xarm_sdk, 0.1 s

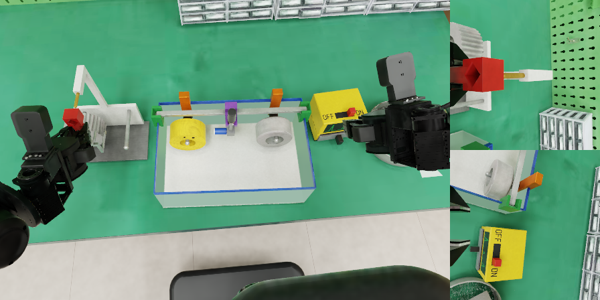R 465 -258 245, 57 9 -82, 16 -99 0, 32. L 528 346 219, 86 -5 -51, -6 -100 0, 18. Camera 151 58 862, 41 -4 -91, -10 -99 0
right.set_servo_cartesian([464.6, -258.2, 245.4, 179.7, -35.2, 9.1])
right.set_gripper_position(255)
left.set_servo_cartesian([527.7, 345.8, 218.8, -179.7, -59.3, -3.6])
left.set_gripper_position(144)

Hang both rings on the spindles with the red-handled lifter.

right.set_servo_cartesian([464.6, -258.3, 245.2, 179.7, -35.2, 9.1])
left.set_servo_cartesian([538.4, 343.6, 220.1, -179.8, -59.4, -3.5])
left.set_gripper_position(0)
